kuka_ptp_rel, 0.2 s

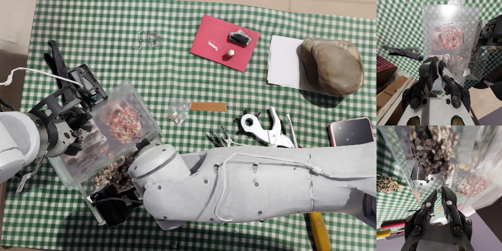R joints -16 -79 -19 -98 -57 -22 63, 301 64 48, 23 20 -95, 76 58 30, 10. L joints 77 -42 -59 -118 46 -10 -65, 342 186 104, 28 -32 -90, -76 -65 -1, 0. Camera 215 -13 941, 17 1 -99, 7 -100 0

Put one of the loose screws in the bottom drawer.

R: PTP_REL {A1 -0.74, A2 -0.35, A3 -0.54, A4 1.43, A5 -1.05, A6 0.11, A7 -1.15}
R: GRIP(0.0)
L: PTP_REL {A1 -0.06, A2 -0.12, A3 0.09, A4 -0.02, A5 0.07, A6 0.08, A7 -0.08}
